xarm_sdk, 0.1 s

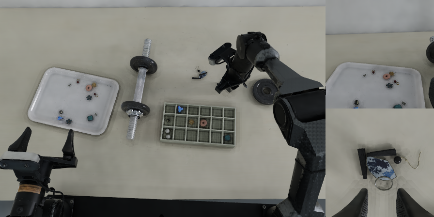R 405 -206 29, -3 -1 -100, 66 -75 -1, 27. L 182 297 185, 97 -1 -23, -3 -100 -5, 100. Camera 0 2 855, 36 2 -93, 3 -100 -1
right.set_servo_cartesian([404.7, -205.6, 29.1, -179.3, 1.7, 41.3])
right.set_gripper_position(234)
left.set_servo_cartesian([182.2, 297.1, 185.4, -167.7, -76.6, -13.4])
left.set_gripper_position(850)

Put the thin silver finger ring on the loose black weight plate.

right.set_servo_cartesian([403.6, -206.7, 16.3, -179.7, 1.2, 40.8])
right.set_gripper_position(226)
